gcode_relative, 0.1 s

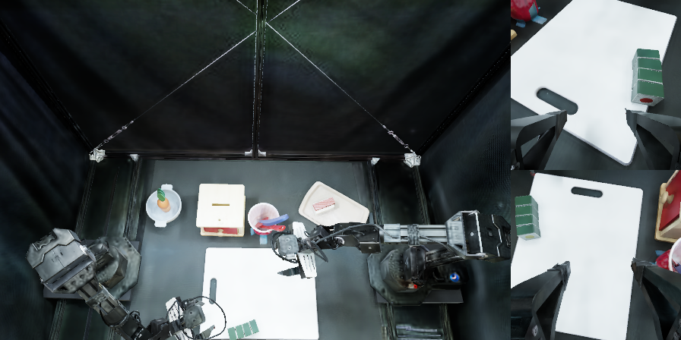R 2 -67 182, -14 67 -73, 98 19 -2, 63. L -140 139 67, 33 -64 -70, -89 -46 0, 63. Camera -218 20 1235, 43 -2 -90, 1 -100 2

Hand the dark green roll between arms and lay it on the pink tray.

T1 G91 G1 X-0.2 Y-1.8 Z1.1 A0.4 B0.1 C0.9 S63.2
T2 G91 G1 X-4.1 Y-3.2 Z-1.8 A-0.1 B-0.1 C-0.7 S63.2
